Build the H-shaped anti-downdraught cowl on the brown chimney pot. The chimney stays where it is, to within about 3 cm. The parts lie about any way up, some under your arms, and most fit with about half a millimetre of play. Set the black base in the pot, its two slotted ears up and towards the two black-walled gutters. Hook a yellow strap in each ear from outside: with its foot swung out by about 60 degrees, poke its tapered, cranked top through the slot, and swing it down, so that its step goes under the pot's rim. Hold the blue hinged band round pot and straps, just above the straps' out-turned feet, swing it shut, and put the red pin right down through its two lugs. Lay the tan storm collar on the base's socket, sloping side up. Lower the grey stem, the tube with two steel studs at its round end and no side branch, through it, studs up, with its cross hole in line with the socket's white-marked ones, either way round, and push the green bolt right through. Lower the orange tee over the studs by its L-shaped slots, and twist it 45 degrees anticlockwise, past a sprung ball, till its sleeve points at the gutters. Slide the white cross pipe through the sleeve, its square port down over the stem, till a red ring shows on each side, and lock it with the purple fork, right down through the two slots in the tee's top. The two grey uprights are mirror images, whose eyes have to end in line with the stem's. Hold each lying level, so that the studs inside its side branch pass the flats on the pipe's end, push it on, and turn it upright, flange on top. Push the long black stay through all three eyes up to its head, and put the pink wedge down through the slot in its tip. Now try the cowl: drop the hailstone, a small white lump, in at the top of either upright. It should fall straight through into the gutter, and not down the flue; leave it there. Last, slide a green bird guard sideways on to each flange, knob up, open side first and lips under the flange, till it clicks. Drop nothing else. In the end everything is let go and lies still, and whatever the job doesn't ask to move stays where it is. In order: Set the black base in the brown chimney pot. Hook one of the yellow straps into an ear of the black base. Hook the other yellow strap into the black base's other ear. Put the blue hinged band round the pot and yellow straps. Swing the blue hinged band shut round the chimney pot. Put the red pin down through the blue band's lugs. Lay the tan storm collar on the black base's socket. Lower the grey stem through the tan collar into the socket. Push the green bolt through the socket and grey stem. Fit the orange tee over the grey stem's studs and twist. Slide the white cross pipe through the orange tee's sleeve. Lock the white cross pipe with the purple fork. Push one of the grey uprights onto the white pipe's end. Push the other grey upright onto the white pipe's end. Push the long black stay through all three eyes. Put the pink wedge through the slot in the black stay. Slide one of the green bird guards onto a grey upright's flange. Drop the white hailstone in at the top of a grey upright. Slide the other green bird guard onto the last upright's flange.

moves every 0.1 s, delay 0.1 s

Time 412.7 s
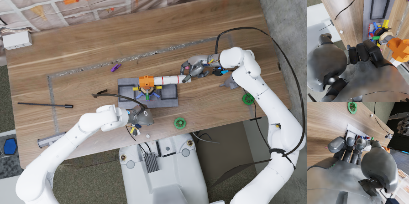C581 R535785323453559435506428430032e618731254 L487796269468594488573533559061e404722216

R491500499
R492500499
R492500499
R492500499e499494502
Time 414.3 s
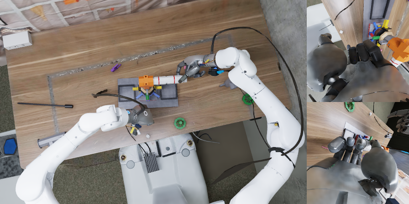C581 R531784323453559435506428430032e616729256 L487796269468594488573533559061e404722216

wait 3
R497500500
R494500499
R493500499
R500500500
R500500500
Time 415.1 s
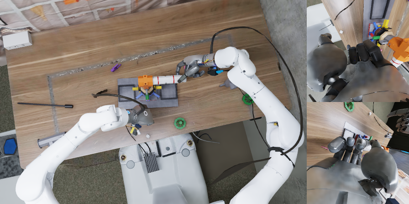C581 R530784323453559435506428430032e616729256 L487796269468594488573533559061e404722216

hold
hold
hold
R499498499499501498490
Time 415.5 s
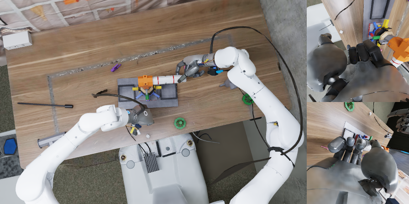C581 R530784323453560435506429430032e616729256 L487796269468594488573533559061e404722216

R499496499499501496490
R496495500500500497490
R494495500500499498490
R493498500
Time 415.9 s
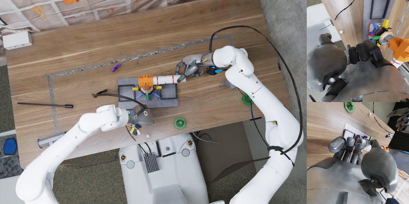C581 R529783323455560434503428431032e615728257 L487796269468594488573533559061e404722216

R493499500
R494500500
R493500500e498493502
R492500500e498493503
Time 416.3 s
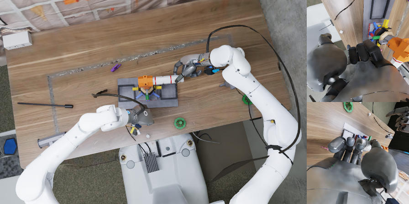C581 R527783322455560434503427431032e613727259 L487796269468594488573533559061e404722216

R495500500
R494500500
R493500500
R493500500
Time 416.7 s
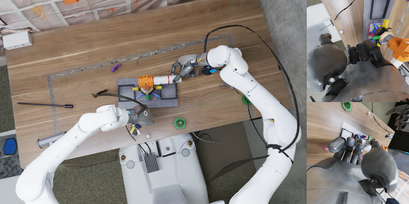C581 R524783322456561434503427431032e612726259 L487796269468594488573533559061e404722216

R493500500
R493500500
R494500500
R493500500
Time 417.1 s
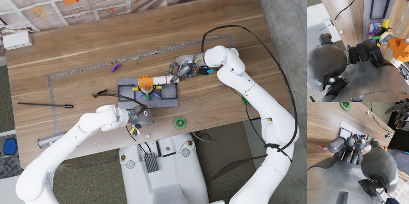C581 R522783322456561434503427431032e611726260 L487796269468594488573533559061e404722216

R493500500
R493500500
R494500500
R493500500
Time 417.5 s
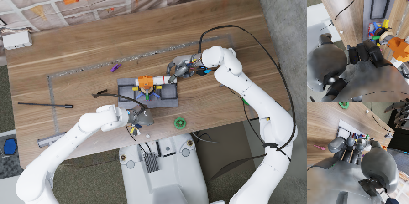C581 R519783322456561434503427431032e609726261 L487796269468594488573533559061e404722216

R494500500
R493500500e497495502
R493500500e497495502
R495500500
